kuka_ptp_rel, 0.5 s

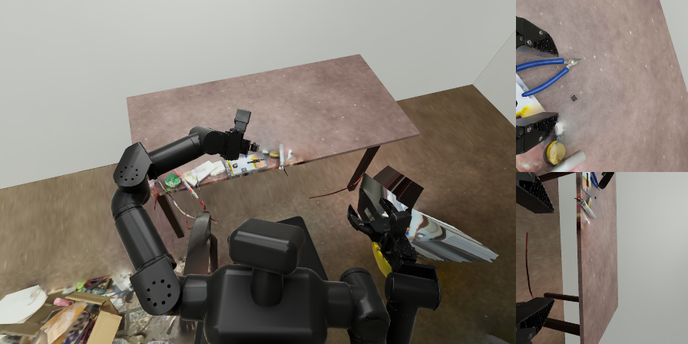R joints 28 -14 -53 -159 -43 58 27, 375 -326 109, 93 28 -25, 29 -96 -1, 82. L joints -103 36 -101 -88 130 33 46, 631 96 46, 62 -13 -77, -23 -97 -2, 49. Camera -131 30 1031, 54 1 -84, 5 -100 2

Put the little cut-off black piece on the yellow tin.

L: PTP_REL {A1 -3.19, A2 -7.66, A3 -1.70, A4 16.65, A5 -20.45, A6 16.62, A7 -35.32}
L: GRIP(25.0)
